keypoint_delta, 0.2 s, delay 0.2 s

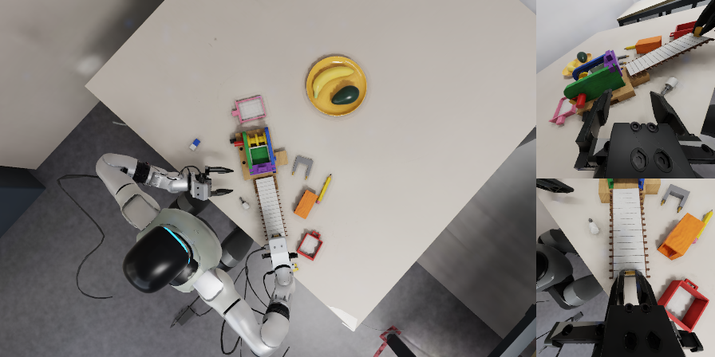R 26 1274 -136, -12 70 70, 98 -1 18, 16. L -120 1263 42, 96 26 4, -7 40 -91, 61. Camera 1327, 0 100 4, 100 0 0

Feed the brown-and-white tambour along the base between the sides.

R496509505515499502484500496 L500500500500498504500502496
